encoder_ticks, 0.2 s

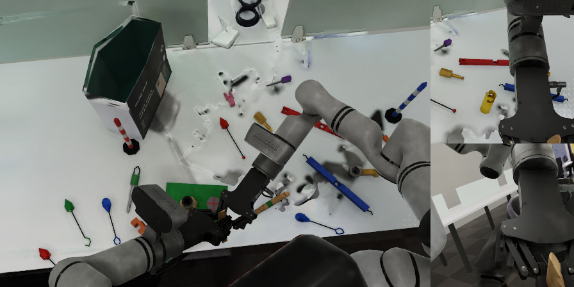R joints 30 100 -106 -45 -64 -96 81, 227 -43 187, -29 92 -27, 93 21 -29, 15. L joints -29 -100 111 108 102 71 -161, 237 -45 218, -3 -77 -64, -94 -20 29, 15. Camera 124 49 1017, 30 -20 -93, -57 -82 0
2391,3191,836,1538,1321,959,2966,15,1720,906,3307,3276,3207,2858,218,15

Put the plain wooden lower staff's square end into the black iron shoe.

2389,3192,834,1538,1323,960,2963,0,1720,906,3308,3276,3207,2858,218,31
